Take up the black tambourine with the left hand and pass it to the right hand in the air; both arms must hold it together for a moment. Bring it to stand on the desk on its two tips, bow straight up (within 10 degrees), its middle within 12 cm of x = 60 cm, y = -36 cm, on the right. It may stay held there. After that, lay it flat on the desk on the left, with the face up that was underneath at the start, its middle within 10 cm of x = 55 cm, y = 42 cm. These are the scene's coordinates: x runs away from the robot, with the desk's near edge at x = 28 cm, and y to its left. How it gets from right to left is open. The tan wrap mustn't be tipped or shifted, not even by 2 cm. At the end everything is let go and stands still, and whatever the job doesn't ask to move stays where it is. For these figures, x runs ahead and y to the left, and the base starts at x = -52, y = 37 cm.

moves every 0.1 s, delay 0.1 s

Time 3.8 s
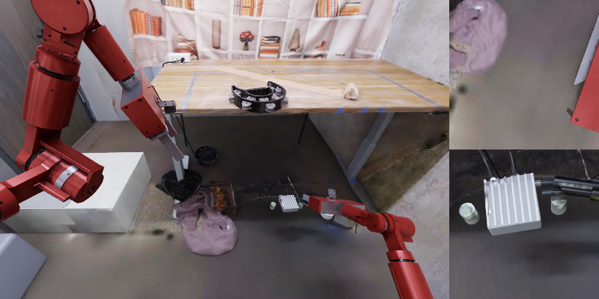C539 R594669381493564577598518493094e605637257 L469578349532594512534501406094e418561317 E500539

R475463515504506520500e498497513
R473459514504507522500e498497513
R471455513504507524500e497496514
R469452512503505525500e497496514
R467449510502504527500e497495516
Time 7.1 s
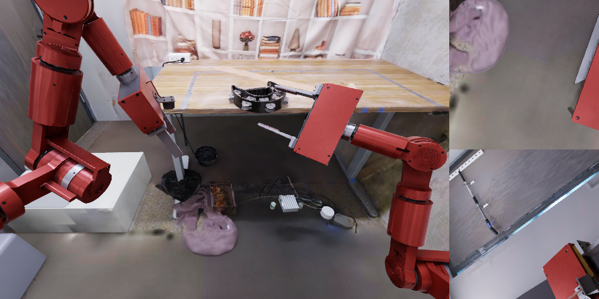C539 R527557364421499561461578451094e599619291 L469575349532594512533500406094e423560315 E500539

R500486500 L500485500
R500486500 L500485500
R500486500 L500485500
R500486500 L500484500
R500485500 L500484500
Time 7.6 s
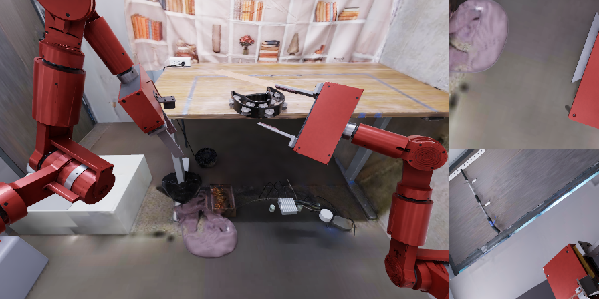C539 R527557364421499561461578451094e599619291 L469575349531594512533501406094e426561315 E500539

R500485500 L500484500
R500489500 L500488500
R500489500 L500488500
R500487500 L501486500
R501485500 L500484500
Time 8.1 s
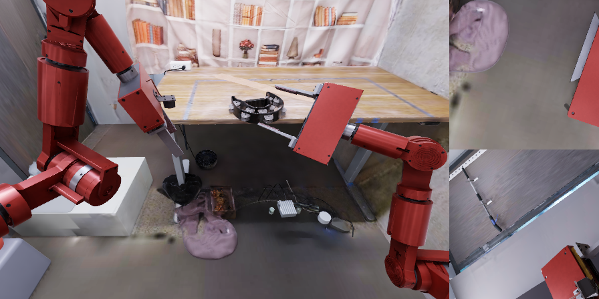C539 R527557364421499561461578451094e598619291 L469575349531594512533501406094e429561314 E500539

R501486500 L500484500
R500486500 L500485500e491483503
R500486500 L499485500e490483503
R500488500 L499487501
R500488500 L500487500
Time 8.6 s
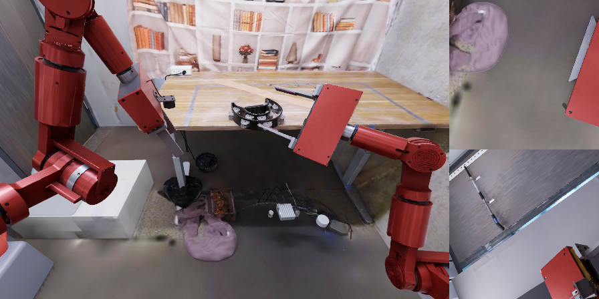C539 R527558364421499562461578451094e599620290 L469575349532594512534500406094e427561315 E500539

R500487500 L500486500
R500486500 L500485500
R500486501 L500484500
R500486501 L500484500
R500485500 L500484500
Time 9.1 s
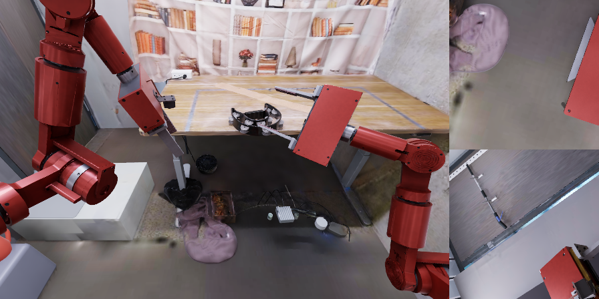C539 R527558364421499562461578451094e599620290 L469575349532594512534500406094e427561314 E500539

R500488500 L500488500
R500488500 L500488500
R500488500 L501486500
R500486500 L500484500
R500486500 L500485500e492484503
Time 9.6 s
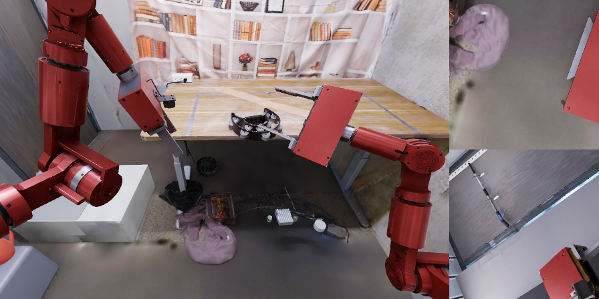C539 R527558364421499562461578451094e599621290 L469575349531594512533501406094e429562314 E500539

R500492500 L500491500e492490503
R500497500 L499496500
hold
hold
B504498499
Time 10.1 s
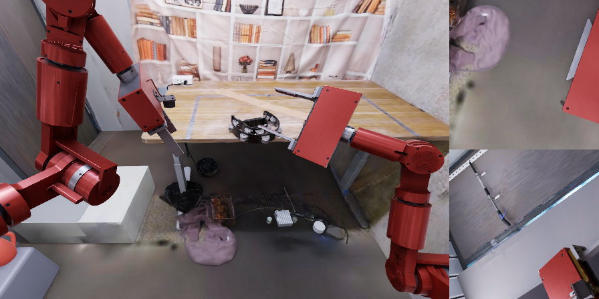C539 R527559364421499562461578451094e599620290 L469575349532594512534501406094e428561315 E500539

B508495499
B512493499
B515491499
B516490499
B516490499
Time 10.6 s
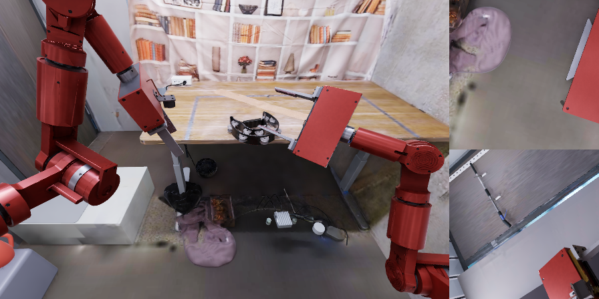C539 R527559364421499562461578451094e599620289 L469575349532594512534501406094e428561314 E500539

B516490499
B516490499
B516491499
B516491498
B516491498
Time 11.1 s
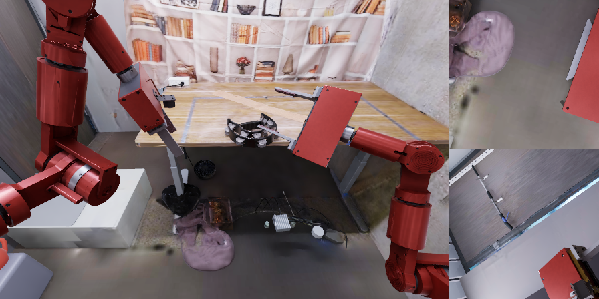C539 R527559364421499562461578451094e599620289 L469575349532594512534501406094e428561314 E500539

B516490498
B516490499
B516490499
B516490499
B515490498
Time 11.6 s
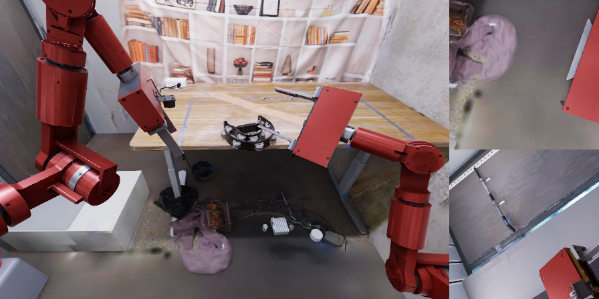C539 R527559364421499562461578451094e599620289 L469575349532594512534501406094e428561314 E500539

B515490498
B515491498
B516491499
B516491499
B516490498
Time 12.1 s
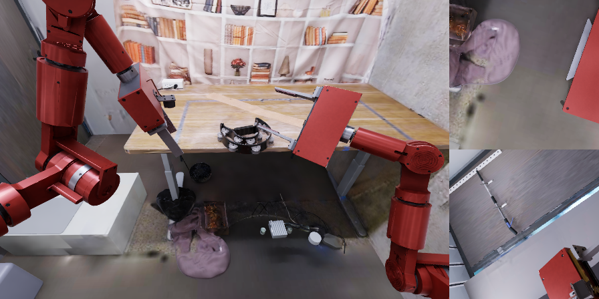C539 R527559364421499562461578451094e599620289 L469575349532594512534501406094e428561314 E500539

B516490498
B516490498
B516490499
B516491499
B516491499
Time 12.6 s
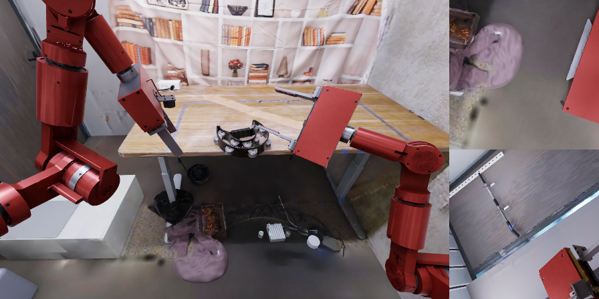C539 R527559364421499562461578451094e599620289 L469575349532594512534501406094e428561314 E500539

B516491498
B516490498
B516490498
B516490498
B516490499
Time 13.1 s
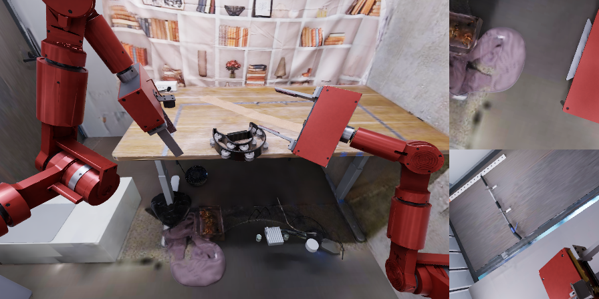C539 R527559364421499562461578451094e598620289 L469575349532594512534501406094e428561314 E500539

B515491499
B515491499
B515491499
B516490498
B516490498
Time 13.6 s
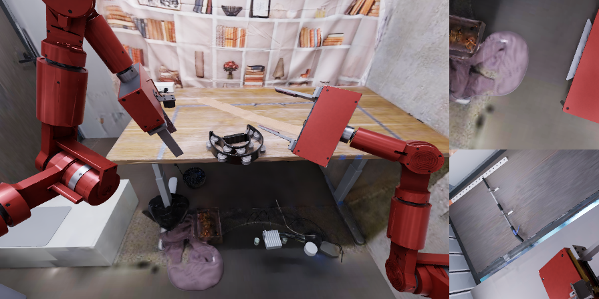C539 R527559364421499562461578451094e599620289 L469575349532594512534501406094e428561314 E500539

B516490498
B516490499
B516490499
B516490499
B516491498
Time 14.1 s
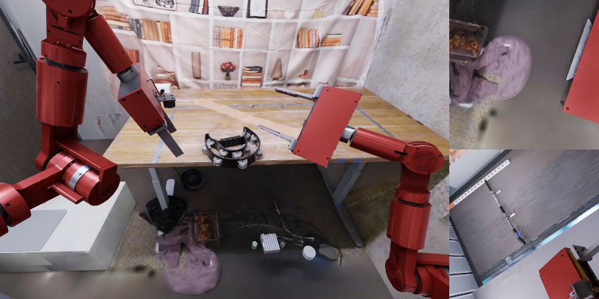C539 R527559364421499562461578451094e598620289 L469575349532594512534501406094e428561314 E500539

B516491498
B516491498
B516490498
B516490499
B516490499
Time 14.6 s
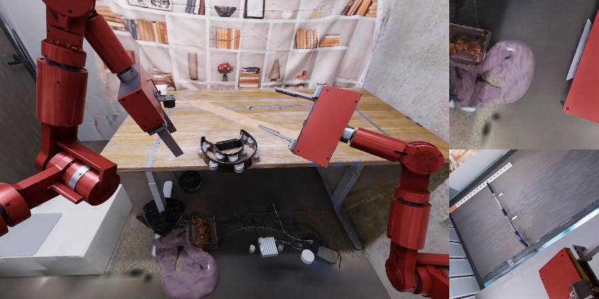C539 R527559364421499562461578451094e598620289 L469575349532594512534501406094e428561314 E500539

B516490499
B516491498
B515491498
B515491498
B515490498
